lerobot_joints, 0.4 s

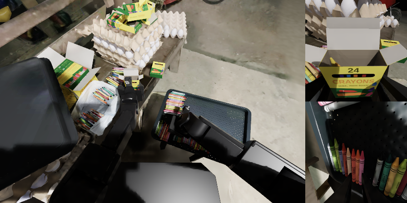R joints -14 19 50 -87 -77 -52 42, 429 -70 -45, 9 37 -92, -33 -86 -38, 16. L joints 10 0 -21 68 9 21 0, 634 124 56, 97 4 -24, 4 -100 0, 70. Torso joints 194. Base. Camera 219 24 596, 50 0 -86, 1 -100 1
{"right_j1.pos": -13.7, "right_j2.pos": 19.4, "right_j3.pos": 50.3, "right_j4.pos": -87.1, "right_j5.pos": -76.7, "right_j6.pos": -51.9, "right_j7.pos": 41.9, "right_grip.pos": 16, "left_j1.pos": 9.9, "left_j2.pos": -0.2, "left_j3.pos": -20.9, "left_j4.pos": 68.4, "left_j5.pos": 9.0, "left_j6.pos": 21.4, "left_j7.pos": -0.3, "left_grip.pos": 70, "t1.pos": 194.2, "forward.pos": 0.0, "left.pos": 0.0, "turn_left.pos": 0.0}

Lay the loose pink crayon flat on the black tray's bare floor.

{"right_j1.pos": -13.4, "right_j2.pos": 19.0, "right_j3.pos": 50.4, "right_j4.pos": -86.2, "right_j5.pos": -76.5, "right_j6.pos": -51.7, "right_j7.pos": 41.7, "right_grip.pos": 16, "left_j1.pos": 9.9, "left_j2.pos": -0.2, "left_j3.pos": -20.9, "left_j4.pos": 68.4, "left_j5.pos": 9.0, "left_j6.pos": 21.4, "left_j7.pos": -0.3, "left_grip.pos": 64, "t1.pos": 194.2, "forward.pos": 0.0, "left.pos": 0.0, "turn_left.pos": 0.0}
